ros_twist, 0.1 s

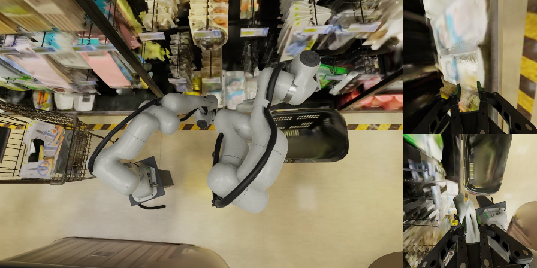R 88 -540 629, 1 2 -100, -99 17 0, 31. L 362 -252 64, 56 -34 -76, -72 26 -65, 47. Camera -191 -152 1687, 22 3 -98, -32 -94 -10

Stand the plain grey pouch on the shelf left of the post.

right_twist: {linear: {x: 0.000, y: 0.000, z: 0.000}, angular: {x: 0.00, y: 0.00, z: 0.00}}
right_gripper: {position: 0.000}
left_twist: {linear: {x: -0.062, y: 0.031, z: 0.128}, angular: {x: 0.00, y: 0.00, z: 0.00}}
left_gripper: {position: 0.046}
